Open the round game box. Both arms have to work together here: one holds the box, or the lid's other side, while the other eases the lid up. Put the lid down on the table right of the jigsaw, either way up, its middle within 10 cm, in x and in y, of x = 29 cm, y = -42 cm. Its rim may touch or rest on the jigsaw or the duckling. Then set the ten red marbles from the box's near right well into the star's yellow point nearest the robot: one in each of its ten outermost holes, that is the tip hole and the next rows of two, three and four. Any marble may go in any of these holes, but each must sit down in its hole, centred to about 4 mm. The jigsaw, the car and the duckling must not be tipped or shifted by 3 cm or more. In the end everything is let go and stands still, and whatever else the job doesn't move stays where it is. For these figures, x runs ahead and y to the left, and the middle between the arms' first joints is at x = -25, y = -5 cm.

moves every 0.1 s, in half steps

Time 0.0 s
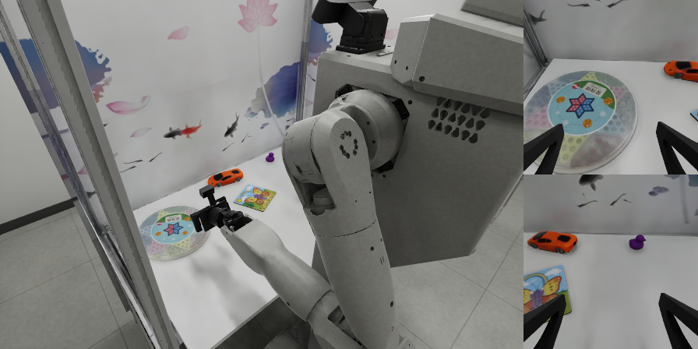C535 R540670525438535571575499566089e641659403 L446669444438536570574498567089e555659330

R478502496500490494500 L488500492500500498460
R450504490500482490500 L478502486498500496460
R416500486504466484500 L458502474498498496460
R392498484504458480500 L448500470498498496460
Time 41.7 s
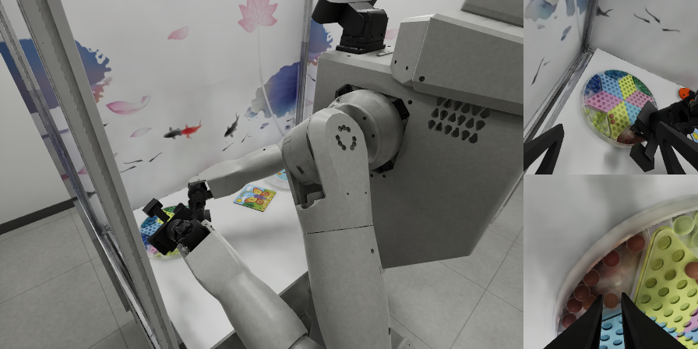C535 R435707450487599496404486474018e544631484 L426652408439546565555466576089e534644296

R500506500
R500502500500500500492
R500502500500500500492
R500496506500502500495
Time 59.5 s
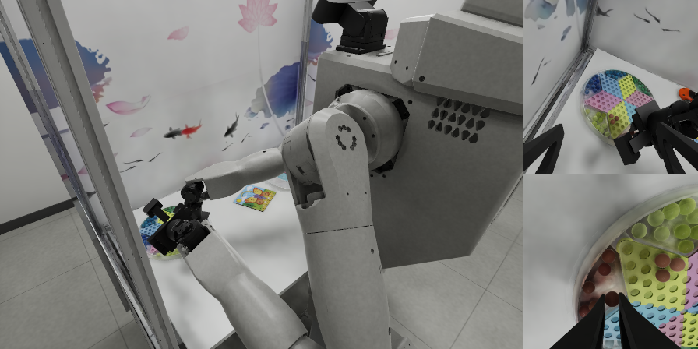C535 R435701444488599500401488510013e543634479 L426652408439546565555466576089e534644296

R466472468492506500500e470482480
R460482462492506502500
R464496462494506502500
R478510472494506500500
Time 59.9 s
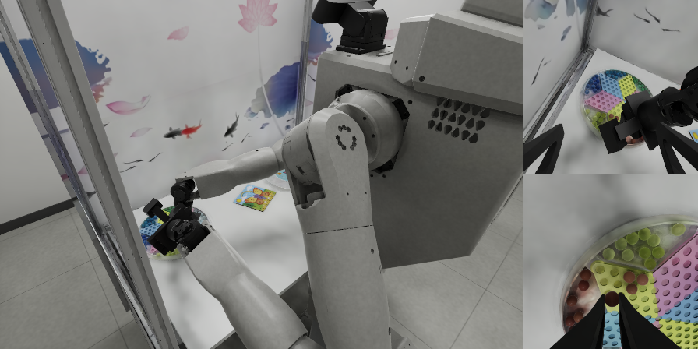C535 R428697437487599495402488514013e537631473 L426652408439546565555466576089e534644296

R486516480494506498500
R492512490
R494508496
R496502500
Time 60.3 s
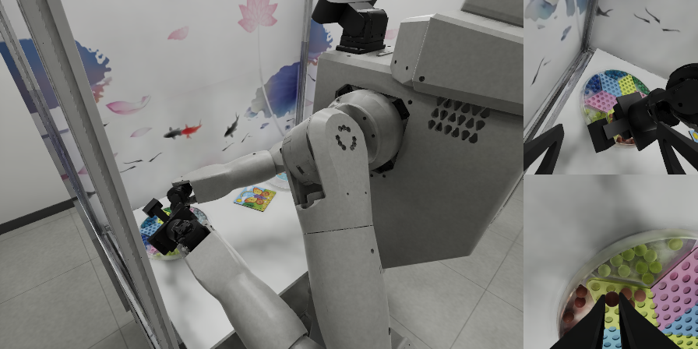C535 R426699434488599494402489516013e535632469 L426652408439546565555466576089e534644296

hold
hold
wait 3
R502508506
R504516512
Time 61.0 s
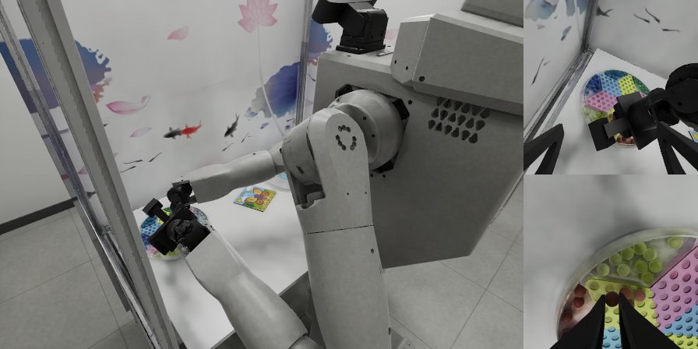C535 R426700435488599493402489516013e536632469 L426652408439546565555466576089e534644296

R502516504
R500514494
R498508494
R496506498
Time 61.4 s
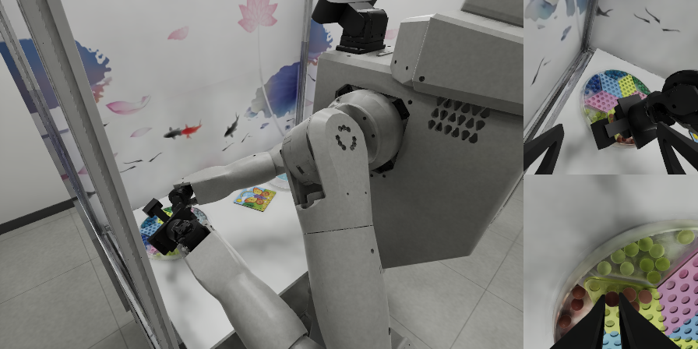C535 R426703436488599493402489518013e536632469 L426652408439546565555466576089e534644296

R496502498
R498502496
R500502498502500502504
hold
